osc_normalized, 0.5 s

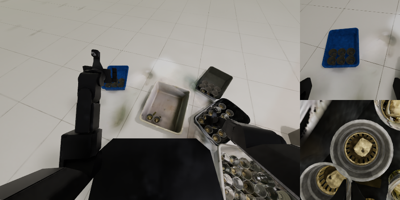R 465 -441 57, 31 5 -95, -32 -94 -16, 5. L 609 269 475, 84 10 -53, 3 -99 -14, 99. Base. Camera 219 26 843, 50 0 -87, 0 -100 0

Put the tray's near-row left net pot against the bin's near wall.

[-0.084, -0.079, 0.110, -0.008, 0.114, 0.042, 1.00, -0.001, 0.002, 0.004, 0.000, 0.000, 0.000, -0.99, 0.001, 0.000, 0.003]
